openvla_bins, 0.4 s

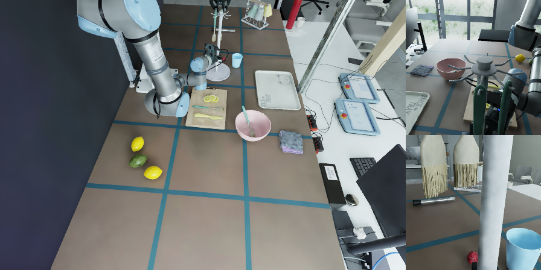R 107 -554 1453, 47 -46 76, 86 42 -28, 19. L 111 -769 1302, 3 100 -9, -100 2 -3, 31. Camera 1005, 1 -57 -82

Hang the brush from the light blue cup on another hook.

128 128 128 128 128 128 15 128 127 128 128 128 128 92
